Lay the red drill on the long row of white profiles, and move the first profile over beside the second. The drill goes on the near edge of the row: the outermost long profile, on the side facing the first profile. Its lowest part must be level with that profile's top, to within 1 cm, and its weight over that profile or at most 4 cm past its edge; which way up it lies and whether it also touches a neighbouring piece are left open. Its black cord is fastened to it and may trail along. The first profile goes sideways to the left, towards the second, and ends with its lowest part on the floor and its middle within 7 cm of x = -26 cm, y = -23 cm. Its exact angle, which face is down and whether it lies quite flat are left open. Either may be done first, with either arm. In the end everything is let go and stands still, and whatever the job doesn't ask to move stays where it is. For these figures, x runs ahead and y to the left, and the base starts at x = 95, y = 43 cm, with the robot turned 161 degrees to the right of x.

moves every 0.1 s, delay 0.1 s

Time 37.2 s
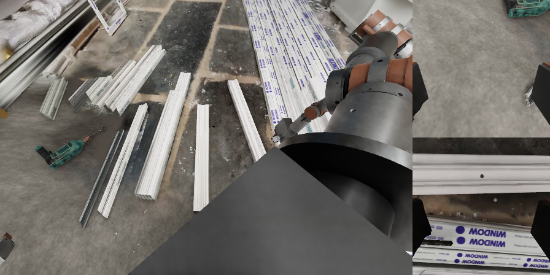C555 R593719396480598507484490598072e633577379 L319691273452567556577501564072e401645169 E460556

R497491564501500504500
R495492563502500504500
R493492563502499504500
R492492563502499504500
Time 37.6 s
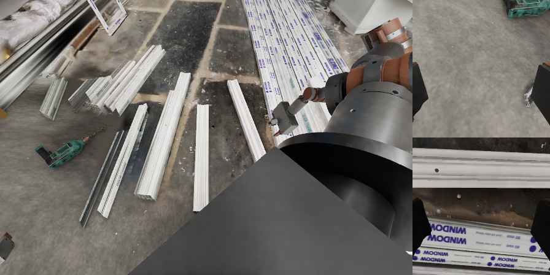C555 R593716421476597507482488598072e634585375 L319691273452567556577501564072e401645169 E460556

R490492556502499504500
R491493547502500503500
R494496526
R495498508
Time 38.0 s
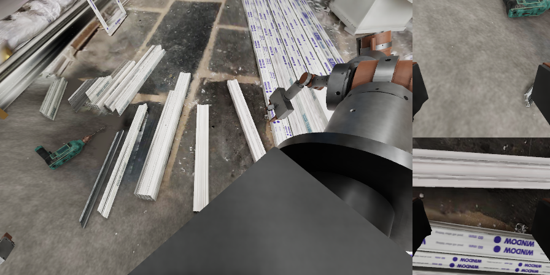C555 R590712440472595510482485597072e628594376 L319691273452567556577501564072e401645169 E460556

hold
Re501504497
Re501504497
R500507500e500509498 L500508499e500507500
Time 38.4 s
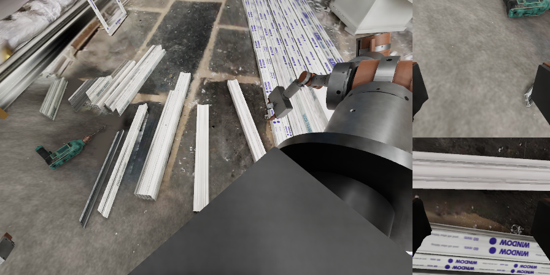C555 R590713440472595509482485597072e627596376 L319691273452567556577501564072e401646169 E460556

R500514500e500515499 L500515500e500514500
R500519500e500519500 L500518500e500518500
R500519500e500518500 L500517500e500518500
R500518500e500518500 L500518500e500518500
